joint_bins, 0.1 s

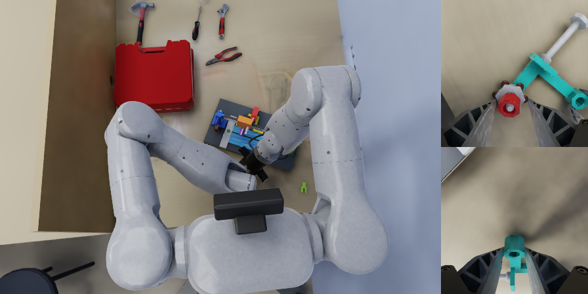R joints 16 -91 -85 -107 -116 28 -3, 226 -50 18, -27 46 -84, -87 -49 1, 20. L joints 7 -80 37 -122 95 -59 -21, 150 -24 35, 0 -4 -100, 94 -33 1, 34. Camera 22 50 1057, 30 -3 -95, -10 -99 0

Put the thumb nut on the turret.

128 128 128 128 128 128 128 0 129 128 127 128 90 160 99 110
